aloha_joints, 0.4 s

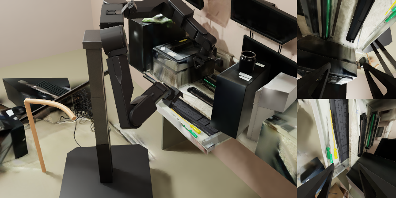R joints -11 32 47 -112 38 45 30, 455 -86 88, 60 37 -71, 62 34 71, 59. L joints 85 -17 -111 70 93 14 -87, 612 127 210, -18 28 -94, -65 -76 -10, 84. Torso joints 0. Base. Camera 168 -1602 1154, 6 82 -56, 100 -8 0
[1.478, -0.295, -1.930, 1.218, 1.615, 0.243, -1.513, 0.84, -0.192, 0.558, 0.813, -1.954, 0.667, 0.794, 0.523, 0.59, 0.000, 0.000, 0.000, 0.000]

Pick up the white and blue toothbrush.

[1.478, -0.295, -1.930, 1.218, 1.615, 0.243, -1.513, 0.84, -0.192, 0.558, 0.813, -1.953, 0.666, 0.794, 0.523, 0.59, 0.000, 0.019, 0.007, -0.011]
